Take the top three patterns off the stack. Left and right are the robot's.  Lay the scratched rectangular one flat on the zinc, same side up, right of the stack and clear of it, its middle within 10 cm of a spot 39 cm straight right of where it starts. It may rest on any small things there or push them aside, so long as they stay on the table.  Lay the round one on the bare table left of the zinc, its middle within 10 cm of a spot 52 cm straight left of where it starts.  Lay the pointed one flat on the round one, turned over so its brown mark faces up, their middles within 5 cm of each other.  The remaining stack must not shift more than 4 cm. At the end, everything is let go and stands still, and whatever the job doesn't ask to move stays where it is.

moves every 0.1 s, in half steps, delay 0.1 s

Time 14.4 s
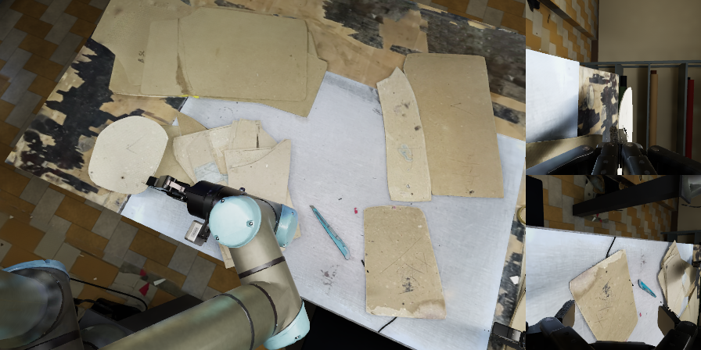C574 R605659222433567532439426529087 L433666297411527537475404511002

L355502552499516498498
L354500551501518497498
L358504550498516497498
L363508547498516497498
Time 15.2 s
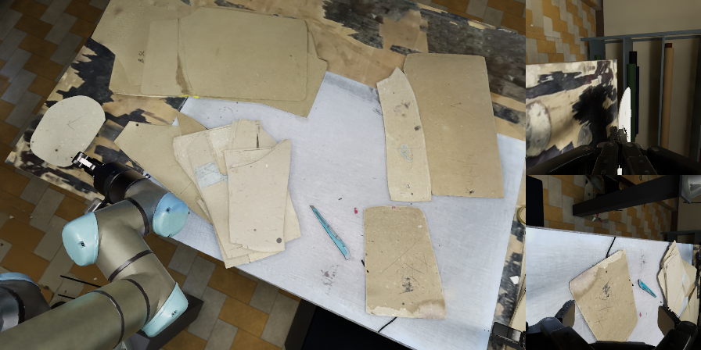C574 R605659222433567532439426529087 L394676311421536549469407519002

L498560497485500479498
L500546496484500477498
L500528496485500479498
L501524497487500482497
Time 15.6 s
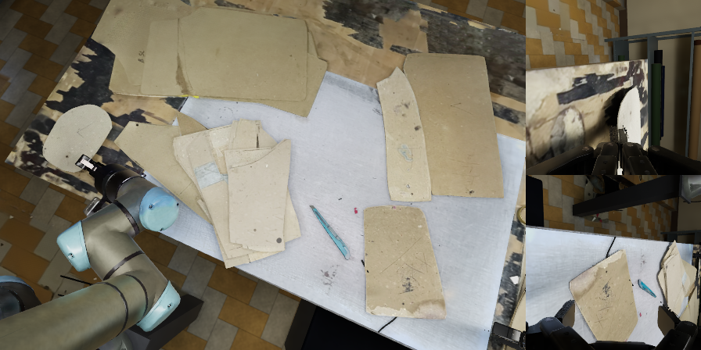C574 R605659222433567532439426529087 L394685311427551545456414527003

L501512497494500490497
L499506498
hold
hold
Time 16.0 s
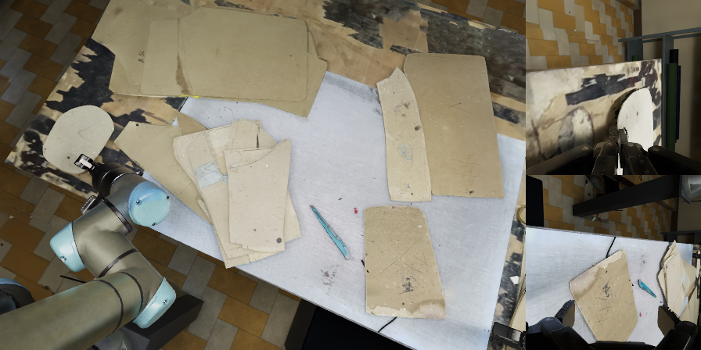C574 R605659222433567532439426529087 L394686311430556544452417529003

hold
hold
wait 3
L503498498498500497514
L507494496494500494510
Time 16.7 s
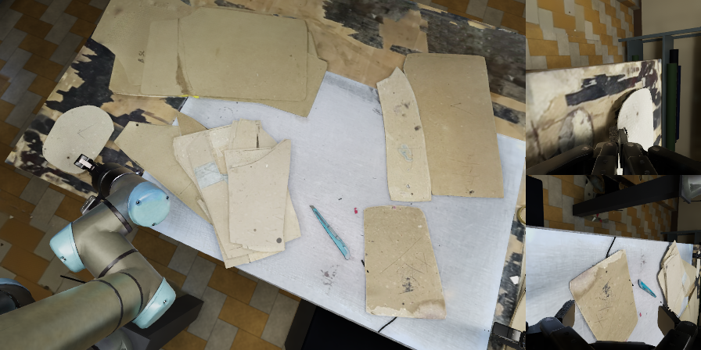C574 R605659222433567532439426529087 L394686311430556544452417529003

L522470487491500489521
L536446482493500488511
L552406479496500489523
L558386480498500492515
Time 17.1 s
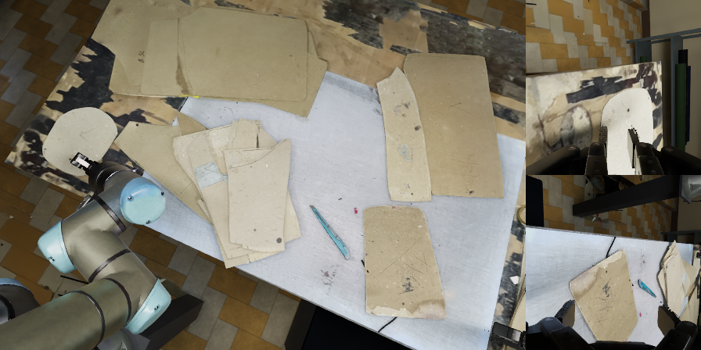C574 R605659222433567532439426529087 L398678307433562541447422533024

L591396489500494496520
L618424496500490500508
L647466507501484502506
L651490509502484503500
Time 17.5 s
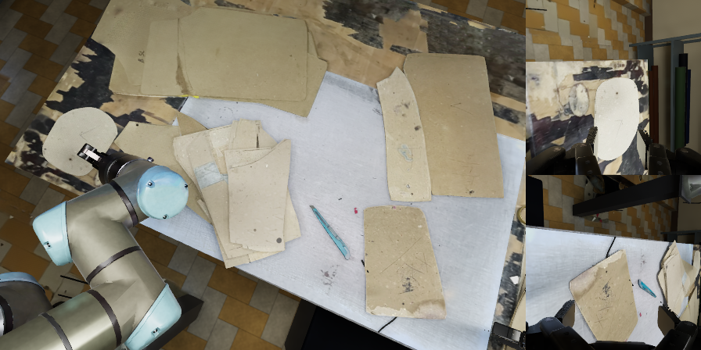C574 R605659222433567532439426529087 L417663306432563537445422531044

L655510512502482503500
L653510513502484503500
L654508514502482503500
L653508513502482503500
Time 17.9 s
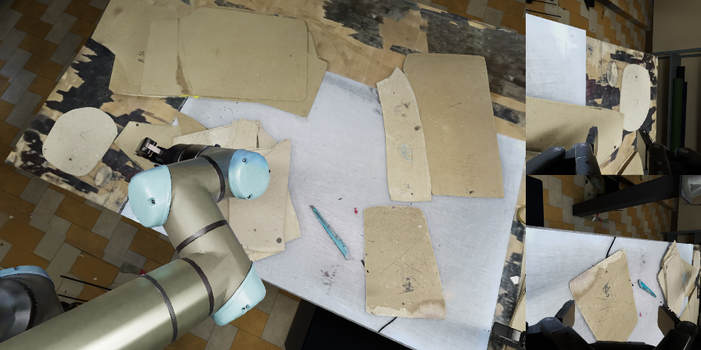C574 R605659222433567532439426529087 L445665308427561530444421524044

L655508512502482503500
L653510513500484504500
L654510514500484504500
L654510514502482503500
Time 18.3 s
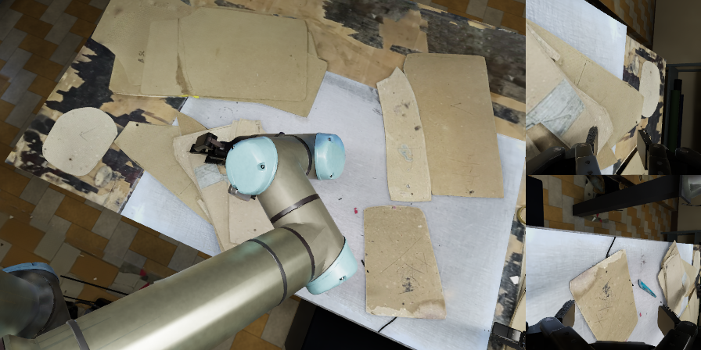C574 R605659222433567532439426529087 L473666311422559522444419517044

L655508512502482503500
L654510510502482503500
L649524506501484506500
L644538502502484508500
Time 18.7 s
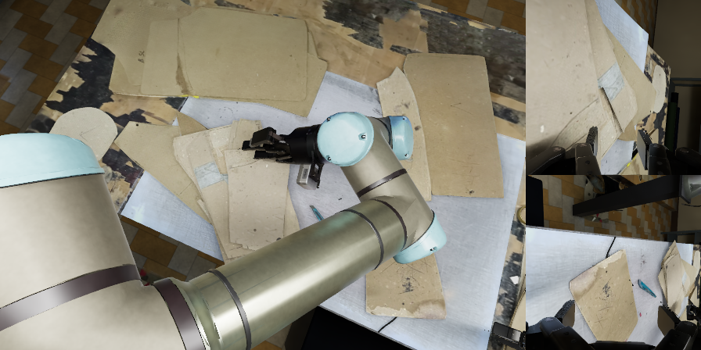C574 R605659222433567532439426529087 L500668313419556513444417509044

L621548497502488511500
L600552493502490511500
L563540493501494509500
L544528493500496504500
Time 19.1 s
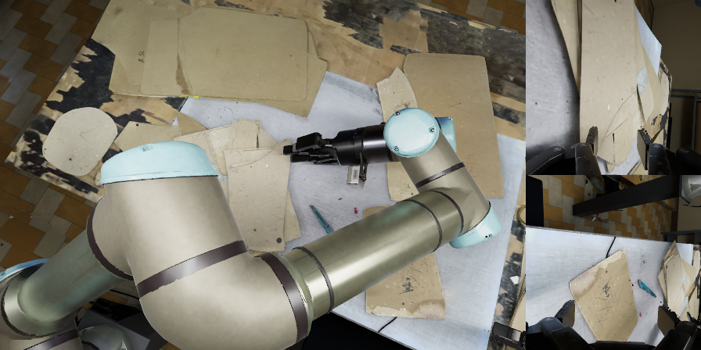C574 R605659222433567532439426529087 L519677312414551508449414505044

L519510496
L510504497
hold
hold
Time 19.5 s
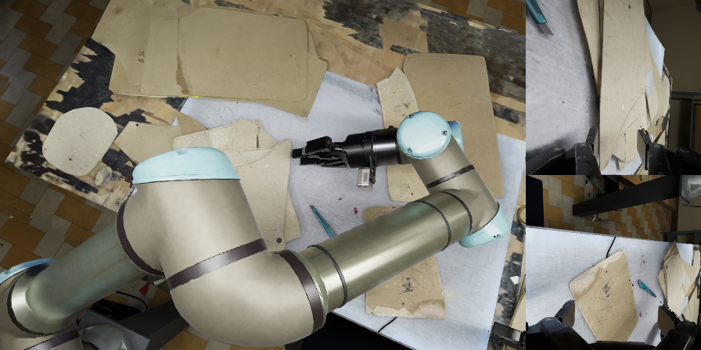C574 R605659222433567532439426529087 L521679312414550508450413505044

hold
L491508501500500504500
L482514501502500508500
L468524505502500511500
L459528505502500511500
L464524505500500507500
L473516502
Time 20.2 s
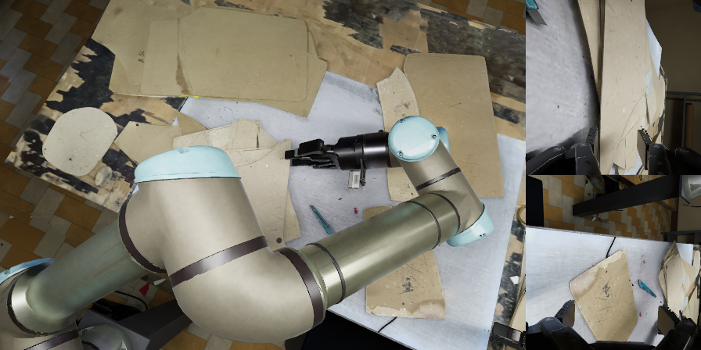C574 R605659222433567532439426529087 L515683312411544508456410504044

L488506503
L495500503
L499496503500500500460
L501496502500500500460
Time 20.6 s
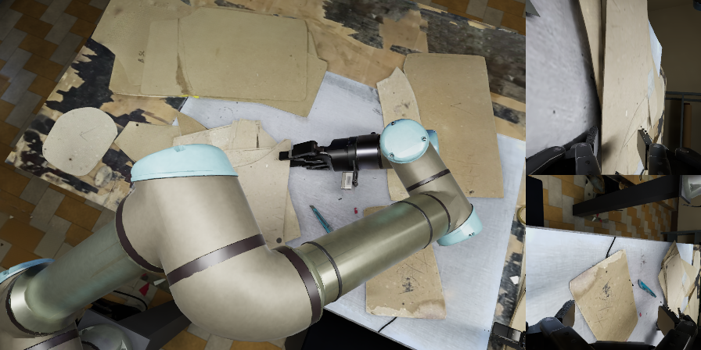C574 R605659222433567532439426529087 L513684312411544508456410504043

L501496502500500500460
L501498502500500500472
L500500500500500500487
L500500500500500500494
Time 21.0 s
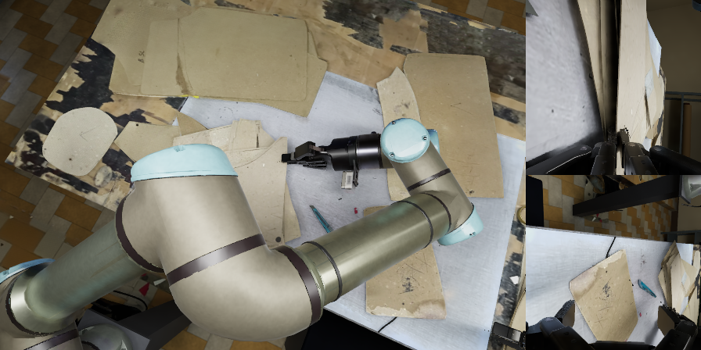C574 R605659222433567532439426529087 L514684313411544508456410504006

L500500500500500500495
L500500500500500500495
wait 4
L500488500501500506495
L497474499502500511495
L491440501502502524495
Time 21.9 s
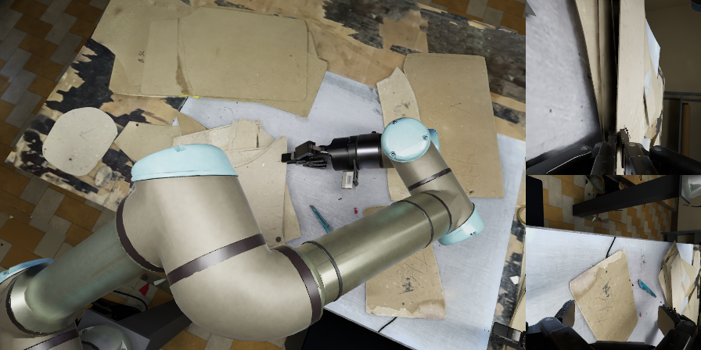C574 R605659222433567532439426529087 L513681313409540508460408504004

L482414501502502531495
L461408504504506530500
L439420506503508521500
L440446505502508511500
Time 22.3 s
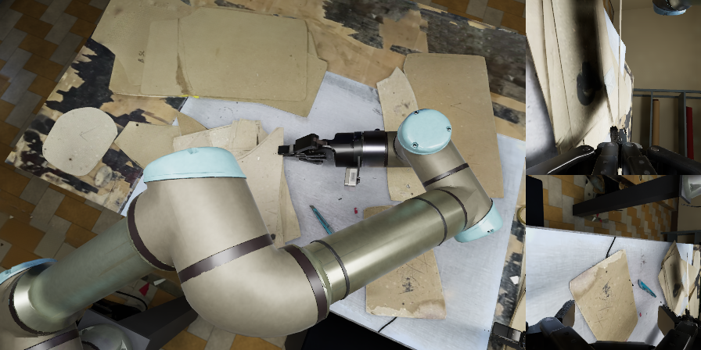C574 R605659222433567532439426529087 L507668313404525512475403503002

L458462504501506506500
L482484501
L493492500
hold
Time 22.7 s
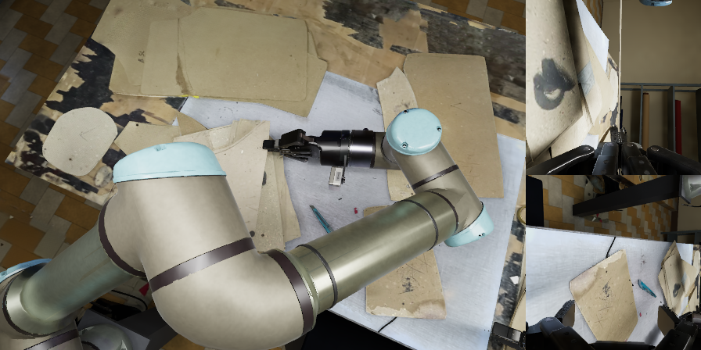C574 R605659222433567532439426529087 L502663314404522514478403503002

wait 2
L493498500493502500498
L486496499485504502498
L464496498466508506498
L448496498452512509498
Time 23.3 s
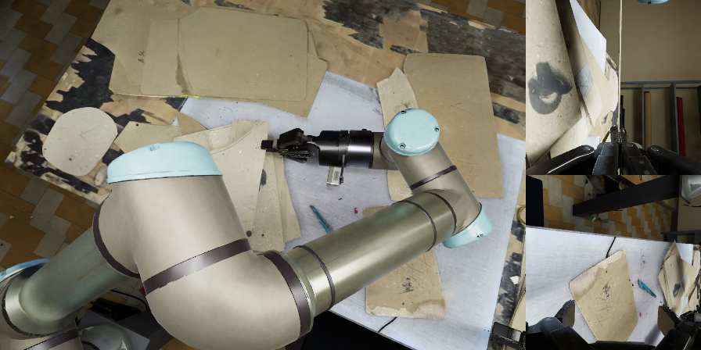C574 R605659222433567532439426529087 L499663314404522514479403512002

L424494496431518512498
L412492496419522515498
L400490496409526518498
L398492495408526517498
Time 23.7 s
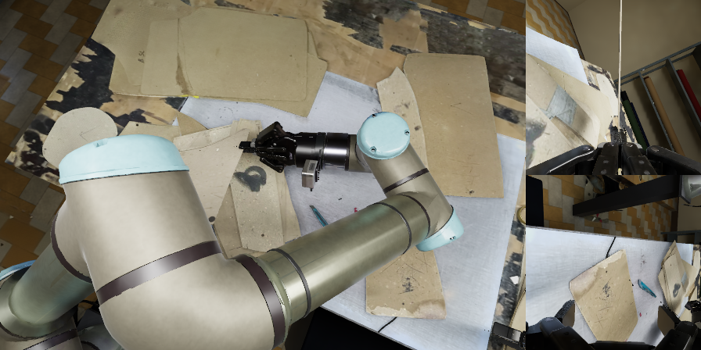C574 R605659222433567532439426529087 L484662313404521516492419558002

L395494494406526518498
L392494493407524519498
L390496494406526522498
L388498494406526522498
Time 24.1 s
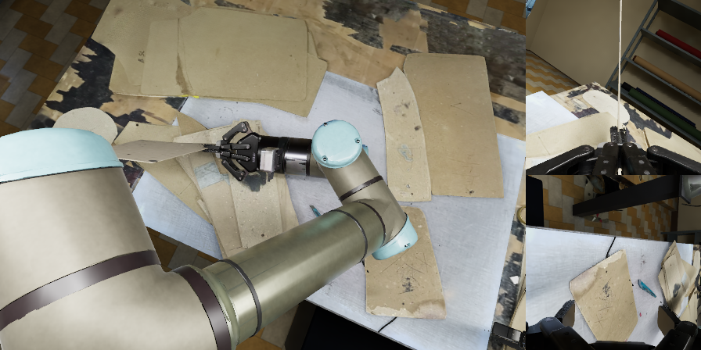C574 R605659222433567532439426529087 L463660311404520520515473595002

L385500493406526522498
L382500492406524522498
L381500491407524524498
L379502492407526524498
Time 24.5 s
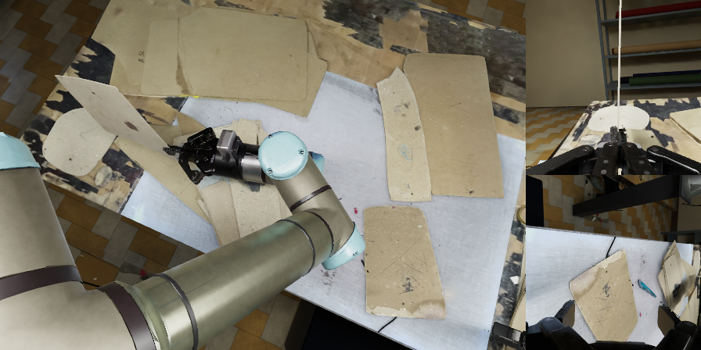C574 R605659222433567532439426529087 L444661310405519523528526593002

L379504492407526524498
L375504492407526524498
L369510490408526526498
L359514489411526526498
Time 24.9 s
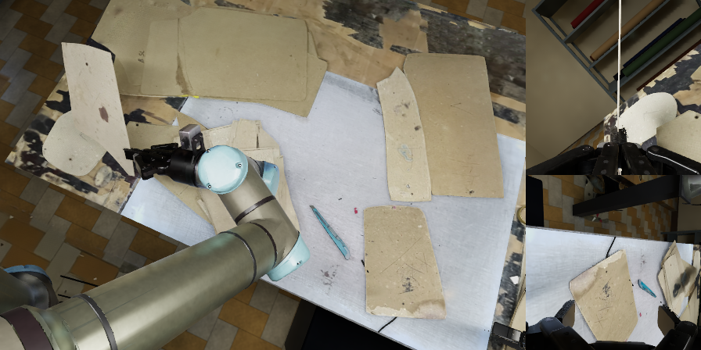C574 R605659222433567532439426529087 L422661308406520528533576557002

L358520490417524528498
L355522490421524527498
L374542490431522521498
L391558492441520514498
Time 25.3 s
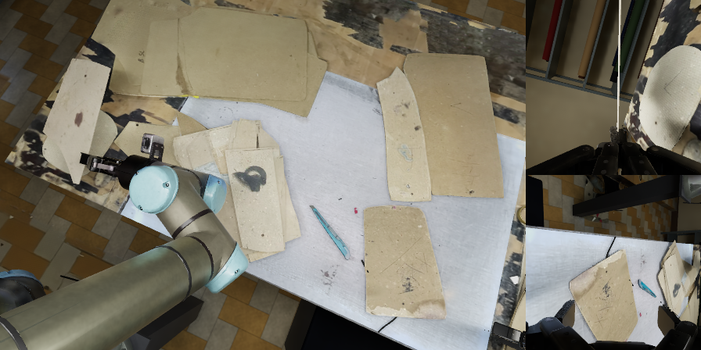C574 R605659222433567532439426529087 L396666306408520533523597507002

L441572495464512498498
L475572496480504486498
L503556498491500477498
L502540496491500477498
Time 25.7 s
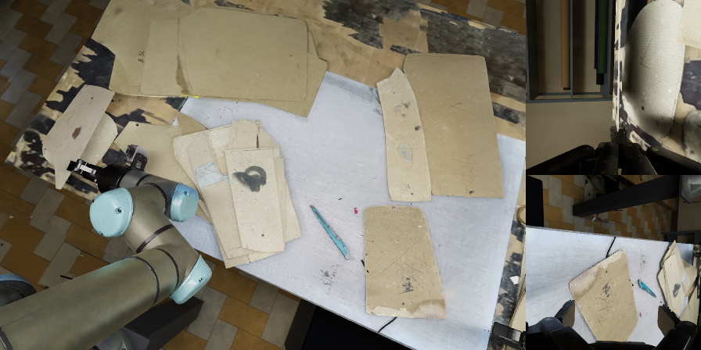C574 R605659222433567532439426529087 L389678306411530533529595490002

L502526496491500477498
L502526496491500477498
L502522496491500480497
L502518496493500483497
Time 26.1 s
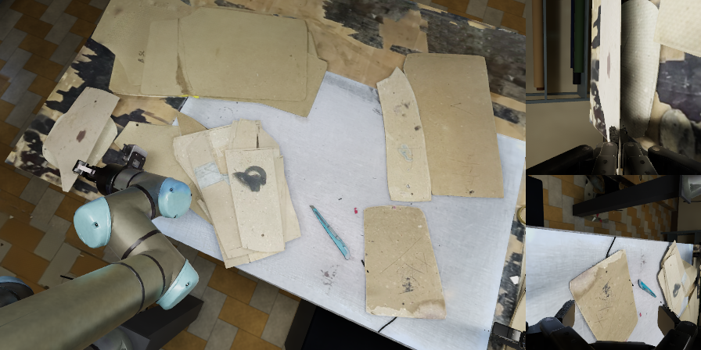C574 R605659222433567532439426529087 L390683306417546531543589484004

L501510497495498491496
L499506498
hold
hold
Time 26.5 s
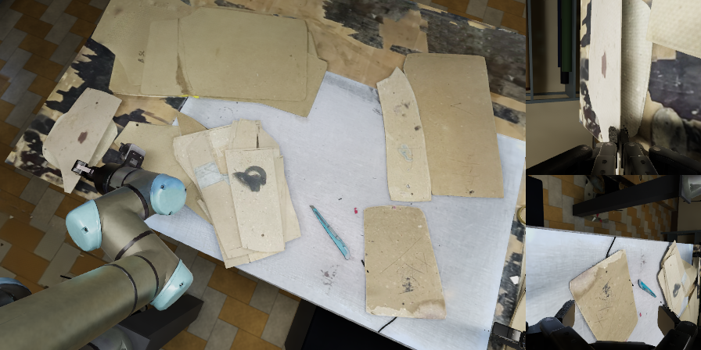C574 R605659222433567532439426529087 L390684306418548530545588483005

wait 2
L500502500500500496495
L500502500499500494495
L497502499497500490514
L497504499496500489500
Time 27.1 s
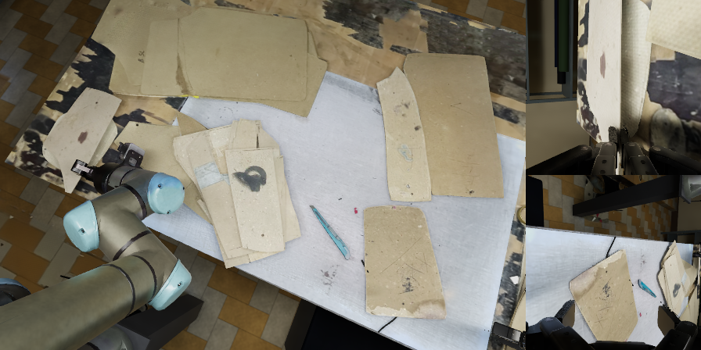C574 R605659222433567532439426529087 L390684306419551530548586482005

L502502496495500487509
L510500497494500485500
L518470492495500487514
L524444490496500486518
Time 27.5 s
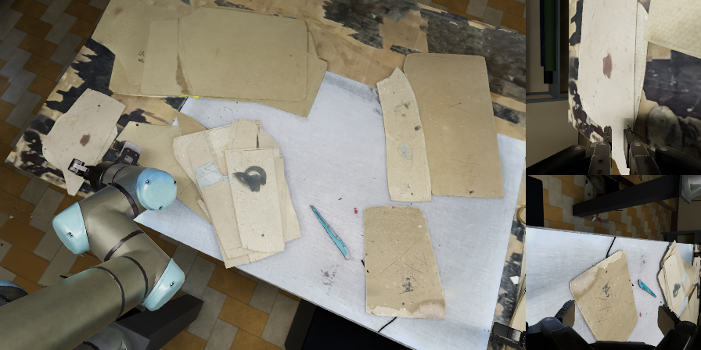C574 R605659222433567532439426529087 L391684305424559527555581479014

L525402492499500491540
L519382493499500494535
L514382496498500497540
L511398496500502496537
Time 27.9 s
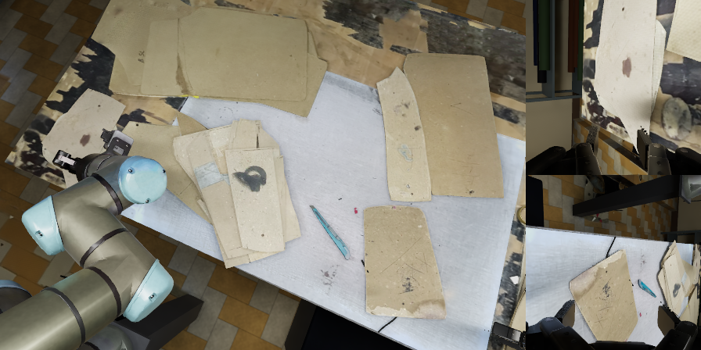C574 R605659222433567532439426529087 L395665303427563526559578478056

L508434498499502498532
L506454499501500497519
L503480501500500500508
L503490501
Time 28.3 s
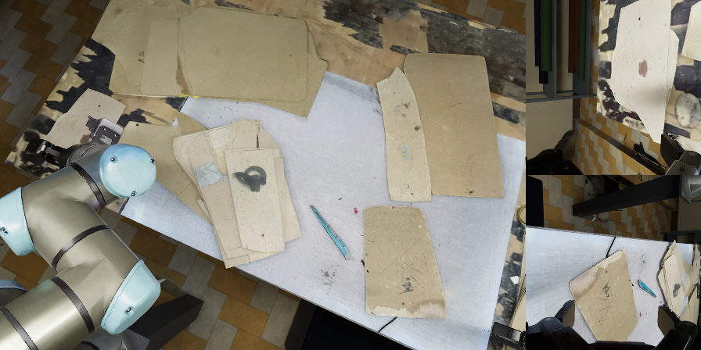C574 R605659222433567532439426529087 L396655303428564526560577478088

hold
hold
hold
hold
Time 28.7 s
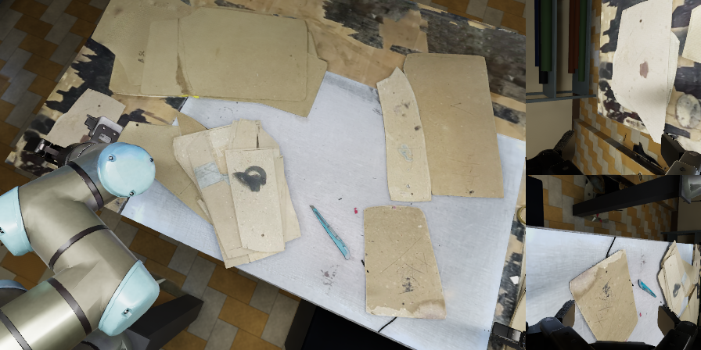C574 R605659222433567532439426529087 L396655303428564527560577478088

hold
hold
hold
hold
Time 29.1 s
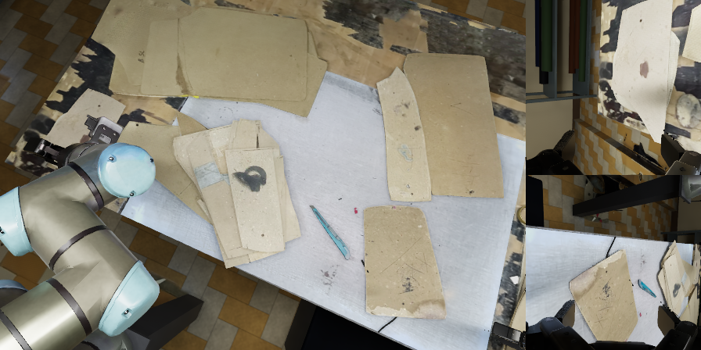C574 R605659222433567532439426529087 L396655303428564527560577478088

hold
hold
hold
hold
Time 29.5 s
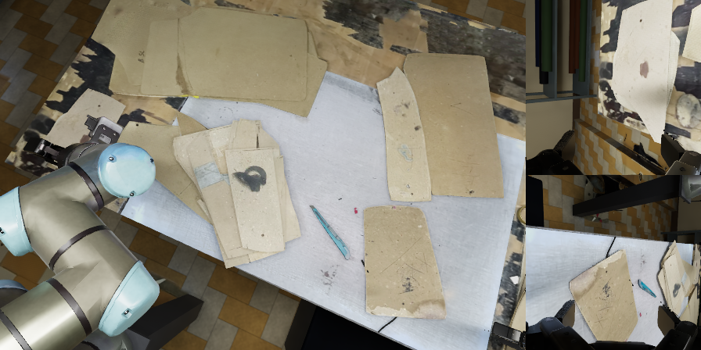C574 R605659222433567532439426529087 L396655303428564527560577478088

done
